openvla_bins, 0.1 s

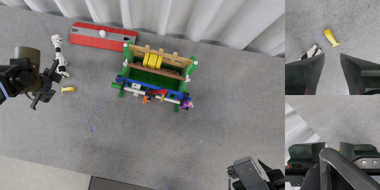R 285 183 488, 22 -43 88, -75 50 43, 34. L -315 -28 691, 0 5 100, -46 89 -4, 28. Camera 768, 1 -21 -98

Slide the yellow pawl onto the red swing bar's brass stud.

128 128 128 128 128 128 105 128 126 137 122 124 106 82
